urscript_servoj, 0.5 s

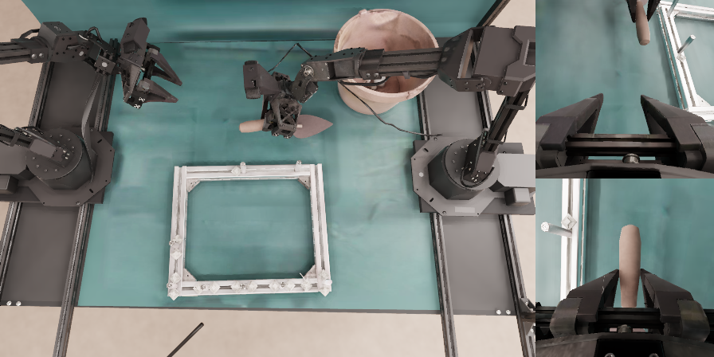R joints -20 17 15 -150 -38 135, 104 -1 77, -16 46 -87, 99 10 -12, 26. L joints 64 -13 57 107 -56 -68, 160 210 123, -13 -82 -56, -98 4 18, 45. Camera -302 -6 895, 31 -1 -95, 2 -100 1
servoj([-0.3444, 0.2996, 0.2695, -2.6138, -0.6660, 2.3565]) # right
rq_move(161) # right
servoj([1.1153, -0.2350, 0.9972, 1.8671, -0.9727, -1.1904]) # left
rq_move(91) # left

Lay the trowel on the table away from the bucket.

servoj([-0.1867, 0.0618, 0.4309, -2.5655, -0.8541, 2.0899]) # right
rq_move(255) # right
rq_move(89) # left
